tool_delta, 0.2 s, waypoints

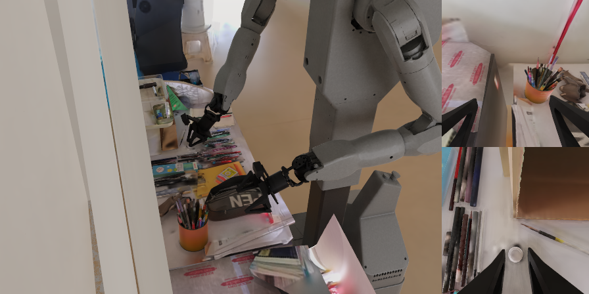R -127 1446 1776, -60 79 -15, -25 0 97, 28. L 72 1213 1207, -88 43 -22, -24 0 97, 89. Base. Head -25 62. Camera 1469, 0 64 77, 100 0 0

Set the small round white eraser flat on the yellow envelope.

R499498505500500500501 L500500500500500500499 B500500500 E500500
